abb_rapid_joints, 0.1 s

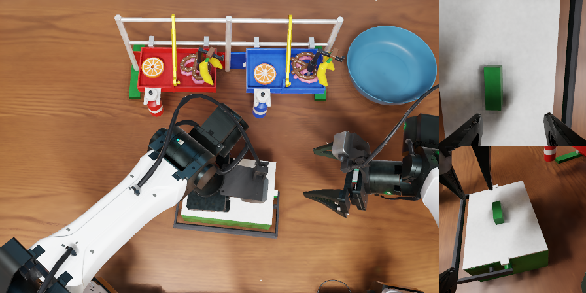R joints -8 79 45 -50 -64 -73, 242 -136 156, 18 88 -44, 94 -28 -19, 87. L joints -40 87 66 -59 11 54, 213 35 131, 2 -25 -97, -99 9 -5, 45. Camera 28 32 901, 33 1 -94, 1 -100 -1
T_ROB_R: MoveAbsJ [-7.6,79.2,44.6,-50.0,-64.1,-72.7], vmax, fine, tool0;
T_ROB_R: g_MoveTo 87.5;
T_ROB_L: MoveAbsJ [-40.2,87.3,65.9,-59.1,10.8,54.4], vmax, fine, tool0;
T_ROB_L: g_MoveTo 44.9;

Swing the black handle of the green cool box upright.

T_ROB_R: g_MoveTo 87.2;
T_ROB_L: MoveAbsJ [-40.6,86.8,65.4,-59.3,10.2,54.1], vmax, fine, tool0;
T_ROB_L: g_MoveTo 45.0;
